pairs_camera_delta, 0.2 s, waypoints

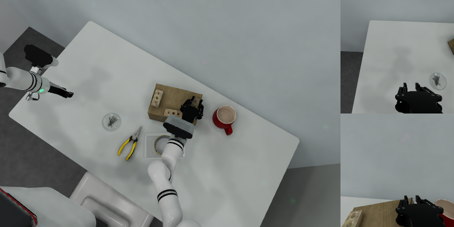R 103 -47 895, 40 -74 55, 91 41 -11, 27. L -403 -83 885, 11 6 99, 87 47 -13, 29. Camera 986, 1 -28 -96

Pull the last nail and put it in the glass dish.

R: position x=-1 y=-3 z=+0 rotation rx=+0.2 ry=+0.1 rz=-0.2 grip=+1 | L: position x=+0 y=+0 z=+0 rotation rx=+0.0 ry=+0.0 rz=-0.1 grip=-1
